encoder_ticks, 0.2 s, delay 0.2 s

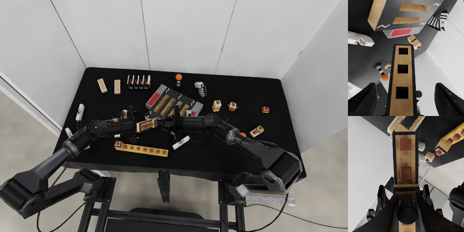R joints 41 78 -49 81 31 44, 210 27 218, 21 88 -43, -82 -8 -57, 16. L joints -29 57 -37 -58 32 -67, 215 86 211, 43 -75 -50, 82 9 57, 62. Camera -158 -24 922, 50 0 -87, 3 -100 2
2511,2934,1493,2965,2404,2553,16,1718,2693,1627,1391,2407,1288,62

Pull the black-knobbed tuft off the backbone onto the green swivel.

2511,2934,1493,2965,2404,2553,0,1694,2720,1639,1359,2369,1328,62
